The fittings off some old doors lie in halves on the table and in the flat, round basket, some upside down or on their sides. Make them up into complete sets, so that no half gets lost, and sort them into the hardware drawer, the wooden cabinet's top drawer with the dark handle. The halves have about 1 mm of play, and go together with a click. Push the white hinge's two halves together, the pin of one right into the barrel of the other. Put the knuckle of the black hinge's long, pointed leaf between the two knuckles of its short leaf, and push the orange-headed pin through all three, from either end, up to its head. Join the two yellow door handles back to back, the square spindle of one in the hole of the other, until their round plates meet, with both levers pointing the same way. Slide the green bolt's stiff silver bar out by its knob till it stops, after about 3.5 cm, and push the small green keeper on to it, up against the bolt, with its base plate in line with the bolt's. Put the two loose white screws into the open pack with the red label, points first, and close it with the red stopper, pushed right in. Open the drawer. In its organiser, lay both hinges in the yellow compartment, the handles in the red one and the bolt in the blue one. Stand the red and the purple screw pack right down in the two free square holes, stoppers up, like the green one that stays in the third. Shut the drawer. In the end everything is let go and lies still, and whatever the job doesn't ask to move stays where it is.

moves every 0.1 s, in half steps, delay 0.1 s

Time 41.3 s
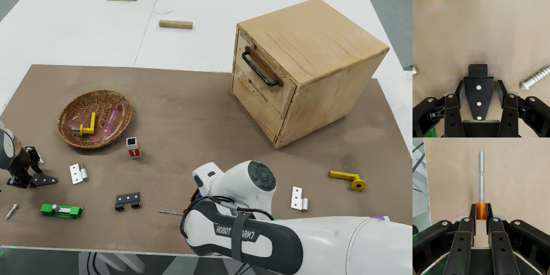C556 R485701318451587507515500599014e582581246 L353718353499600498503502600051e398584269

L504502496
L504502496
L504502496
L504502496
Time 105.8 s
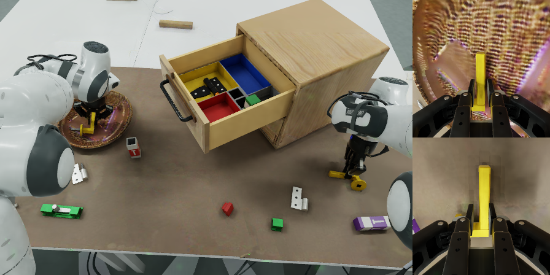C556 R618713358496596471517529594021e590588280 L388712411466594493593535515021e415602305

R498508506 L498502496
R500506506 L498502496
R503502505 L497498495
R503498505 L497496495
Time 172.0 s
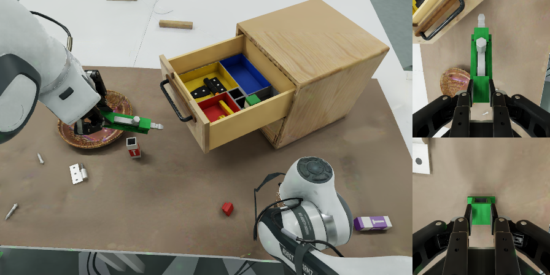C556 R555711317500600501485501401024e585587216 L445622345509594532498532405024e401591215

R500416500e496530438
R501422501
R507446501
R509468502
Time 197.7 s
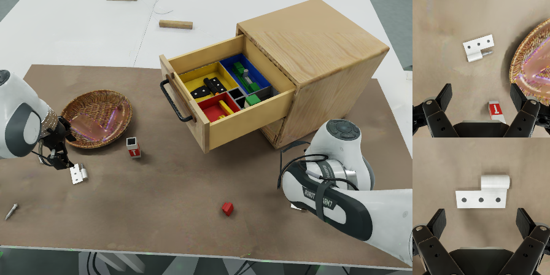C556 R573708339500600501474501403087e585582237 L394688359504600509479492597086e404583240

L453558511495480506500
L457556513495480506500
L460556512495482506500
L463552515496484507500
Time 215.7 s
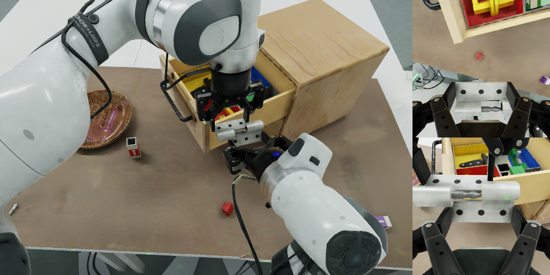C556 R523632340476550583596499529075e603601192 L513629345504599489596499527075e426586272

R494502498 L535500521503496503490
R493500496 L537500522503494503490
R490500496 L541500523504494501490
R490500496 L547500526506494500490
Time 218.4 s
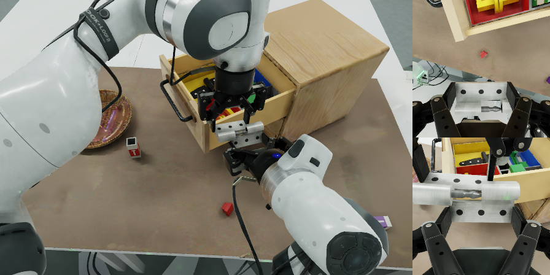C556 R522632340476551583596499529075e603602192 L513629344499599486596504526075e429588275

R496498502 L510500506
R496498502 L512500508
R497498503 L512500508
R500498503 L512500508
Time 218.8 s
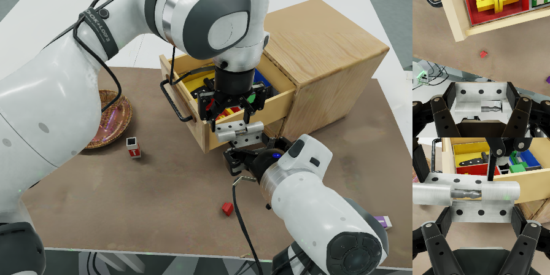C556 R522632340476551583596499529075e603602192 L513629344499599486596504526075e428588275

R503500500500502503490 L512500508
R504500498 L510500506
R505500494498504506490 L510500506
R506500490499504507490 L510500506
R506500490499504507490 L509502508
R506502490498502506490 L509502508
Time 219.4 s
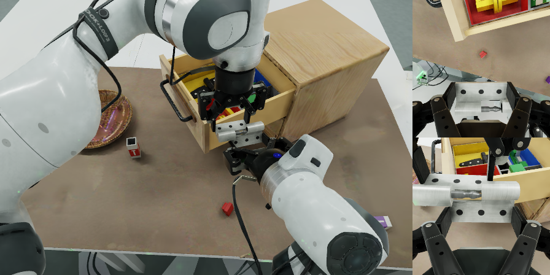C556 R522632339476551583596502528075e603602192 L513629344500599486596504526075e428588275

R506502490 L509502508
R506504490 L506504508
R504504490 L506504508
R502502489 L506504508
R499502489 L506504508
R498502487 L506504508
R495502488 L506504508
R492502488 L506504508
R489502485 L506504508
R486502485 L506504508
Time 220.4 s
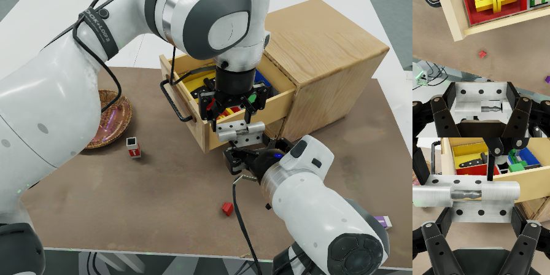C556 R523632339476550583596503527075e603602192 L513629344500599487596504526075e428588275

R485502484 L506504508
R484502485 L506504508
R484502485 L508502509
R484500485 L509502508
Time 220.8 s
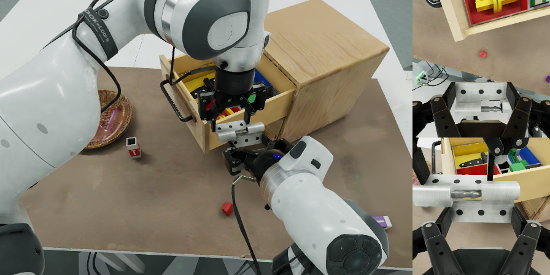C556 R522632339476550583596503527075e603602192 L513629344500599486597504526075e428588275

R484500485 L509502508
R484500485 L510502506
R497502492 L504504498
R510504501 L496506502
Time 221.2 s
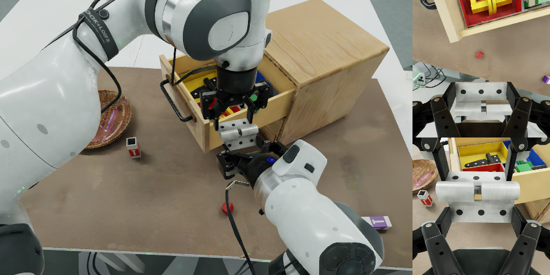C556 R518632337474550583596503529075e603602192 L515628345502599488597501526075e428588275

R516504503 L493506502
R516504503 L493504502
R514504505 L492504501
R514502505 L490502502
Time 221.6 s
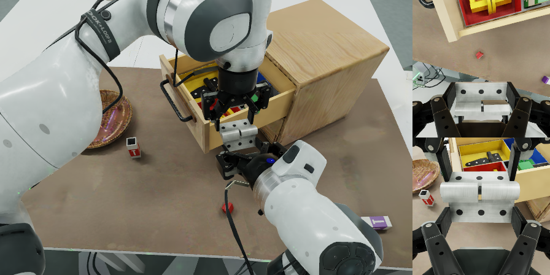C556 R518632337474551582596504528075e603602192 L515629345502599488596502526075e429588275

R512500505 L490500502
R510498504 L490498502
R509498502 L490498502
R504498501 L492498501
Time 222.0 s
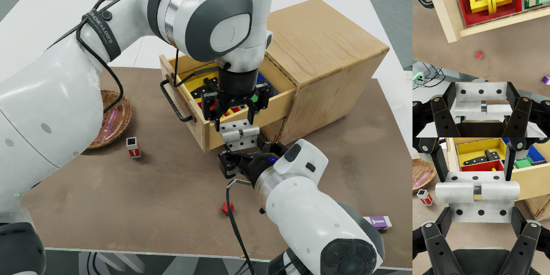C556 R520633337475552582596504527075e603602192 L515629345502599488596502527075e429588275

L493498499
L496496499
L497498500
hold
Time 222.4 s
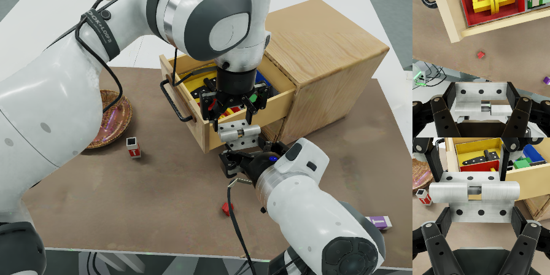C556 R520632337475552582596504527075e603602192 L514629345501599487596503527075e429588275

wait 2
R497498497
R494500498
R490500496501500499490
R483500495
R478500494503500497490
R474500496
R474500496 L502500504
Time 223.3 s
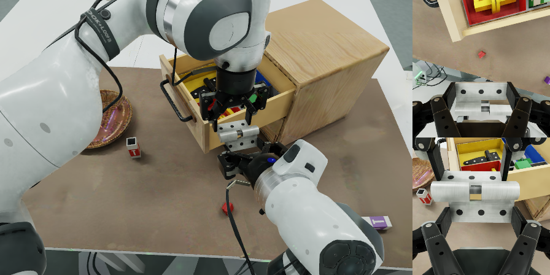C556 R519632337475551582596502528075e603602191 L514629345500599487596503527075e429588275

R476500497 L502498504
R476498497 L503498505
R477498496 L504498504
R477498496 L504498504
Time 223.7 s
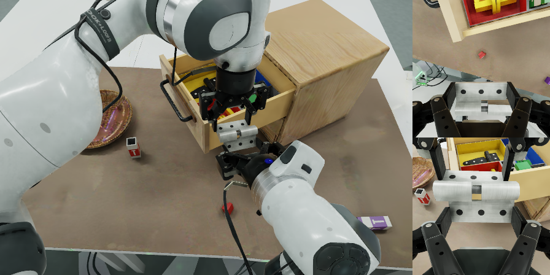C556 R519633337476551583596501527075e601603191 L513629345500599487596503527075e429588275

R477498496 L504498504
R477498496 L504498504
R477498496 L503500503
R480500496 L503500503
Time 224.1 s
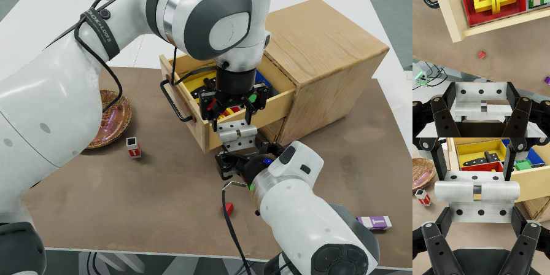C556 R518632337476550583596501527075e601603191 L514629345500599487596503526075e429588275

R486502498 L502500504
R489502501 L500502506
R490502502 L500502506
R493502502 L500502506
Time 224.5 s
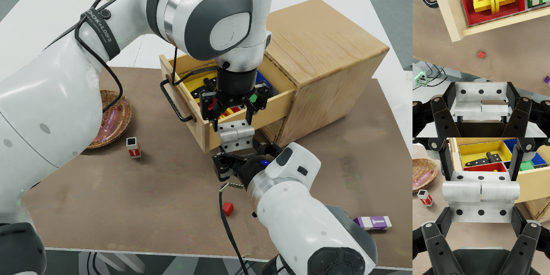C556 R517632336476550583596502527075e601603191 L514629345500599487596503526075e429588275

R493502502 L502502504
R494502500
R496502499
R496502499
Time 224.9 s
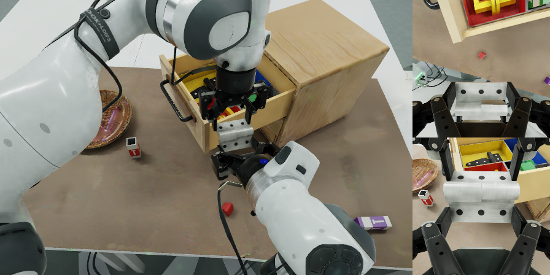C556 R516632337476550583596502527075e600602191 L513629345500599487596503526075e429588275

L504502501
L504502501
L504502501
L506502500
L506502500
L506502500
L506502500
R497502497500500497514 L504502498
R497502497500500497513 L504500498
R497502497501500499513 L504500498
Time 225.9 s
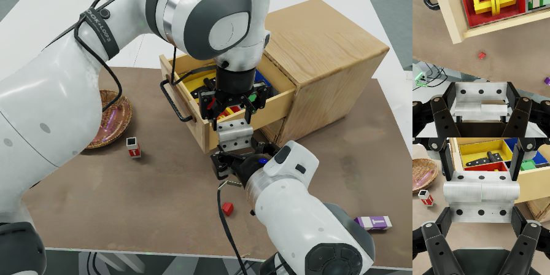C556 R516632337476551583596502527083e600602192 L514629346501599488596502527075e429588275

R501500499501500499505 L499502492
R504500501 L499500489
R504500501 L499500489
R504500501 L499500489
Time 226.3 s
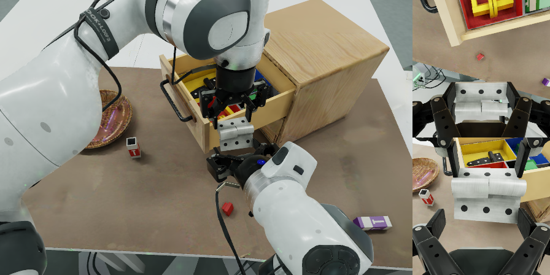C556 R515632336476551583596502527088e600602191 L514629347501599488596502527075e429588275

R504500501 L499500489
R504500501 L499500489
R504500501 L499500489
R504500501 L498500490
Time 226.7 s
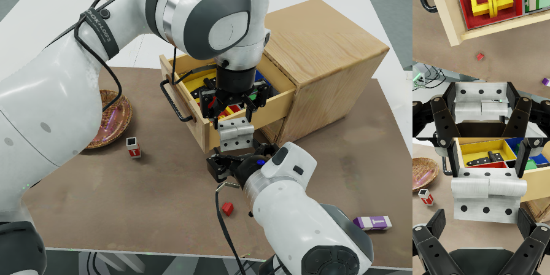C556 R515633336476551583596501527088e600602191 L514629346501599488596502527075e429588275

R508490488 L498500490
R511482475 L497500492
R515466449501498499500 L497500495
R520454429500496497500 L496500496
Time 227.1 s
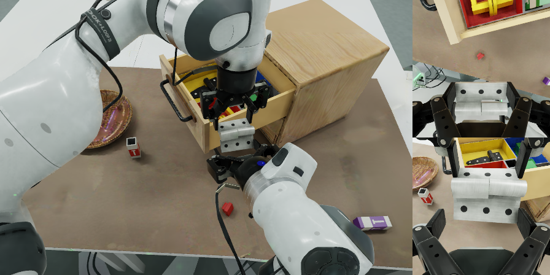C556 R516632334477551583596501527088e603604190 L514629345501599488597502526075e429588275

R512454423502492489500 L491492522501498501490
R504462423502486480500 L487486548506496502490
R498478442501484474500 L481476576509494502490
R495490461503486473500 L476470596512492505490
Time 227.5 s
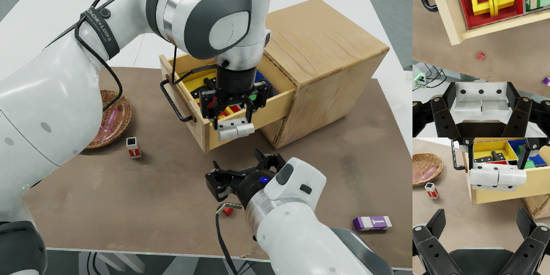C556 R514626322476551582595494532088e610609187 L513628348501599489596502527075e429589277

R491498474500486473500 L475466606513492506490
R493502486500490479500 L480472589512494505490
R488506487500488479500 L481476590510496504490
R481508488500488476500 L480480595512496505490
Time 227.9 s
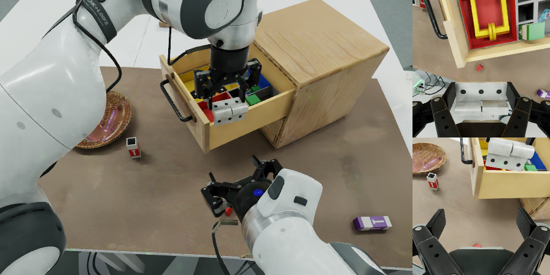C556 R512625318476552582592485537088e614610187 L510625360500600495595502532075e432592283

R475512486498486475500 L477478605513496506490
R477510490497488479500 L480482589510498506490
R474514493496488478500 L481492590510498506490
R473516495497486476500 L482500596512498505490
